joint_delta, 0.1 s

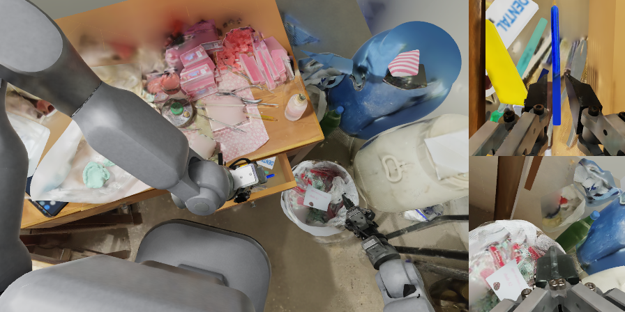R joints -98 33 26 85 9 18 -12, 351 -407 -214, 68 35 -64, 69 -58 42, 0. L joints 141 85 -81 -118 -126 14 -43, 303 -96 -66, 23 -29 -93, -86 -51 -5, 18. Camera 192 -81 769, 20 5 -98, 24 -97 0

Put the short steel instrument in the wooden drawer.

L460467444466460549483499
